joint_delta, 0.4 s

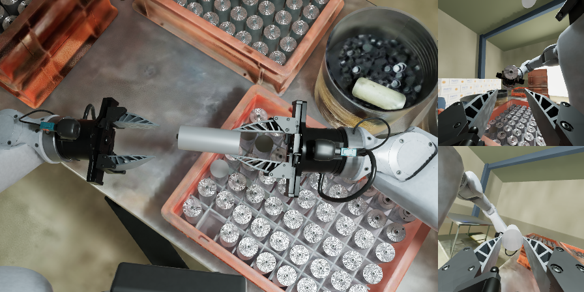R joints -3 -18 -30 -114 69 -47 42, 281 -37 323, -5 99 16, 97 0 26, 34. L joints 60 -18 -22 -101 -84 -39 -69, 282 94 276, 0 -95 31, -100 0 0, 48. Camera 69 -32 999, 29 3 -96, 11 -99 0

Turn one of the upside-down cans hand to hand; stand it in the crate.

R500500500500500500500486 L470489493414556546616501
